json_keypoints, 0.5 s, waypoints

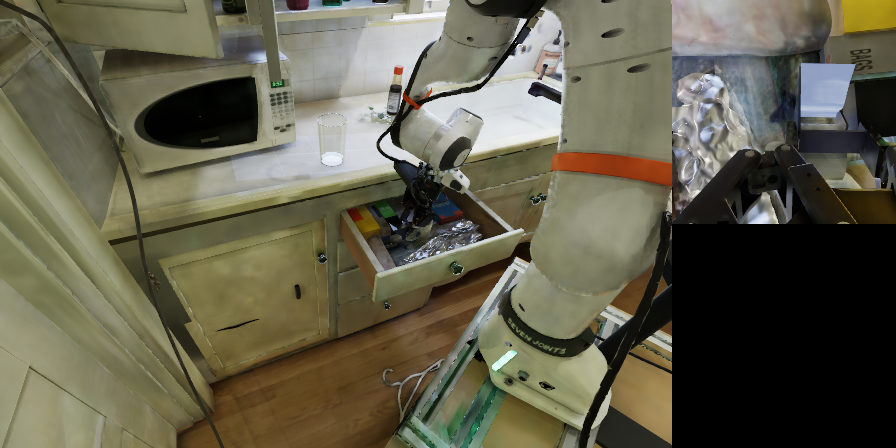R 374 -196 -128, 16 28 -94, 85 -53 -1, 44. Camera 53 457 518, 50 -53 -68, -73 -68 0
{"arm": {"points": [354.5, -229.9, -14.8, 347.1, -178.8, -127.8, 401.5, -213.1, -128.6]}}

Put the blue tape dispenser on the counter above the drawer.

{"arm": {"points": [384.0, -209.1, 192.9, 371.5, -210.3, 73.0, 393.0, -221.6, 73.3]}}
